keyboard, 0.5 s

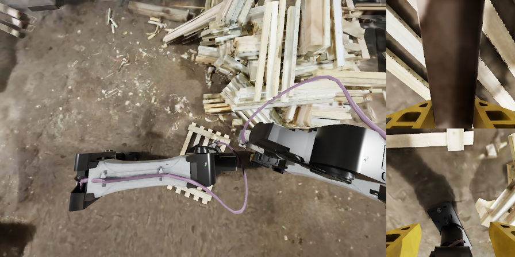R 239 420 -8, 1 100 0, 36 0 93, 61. L 15 508 -51, -2 100 0, 52 1 -86, 29. Camera 606, -1 99 16, 100 1 0

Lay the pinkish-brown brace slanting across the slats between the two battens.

R> d2 r2 i1 L> d7 f14 s13 e3 l1 x14
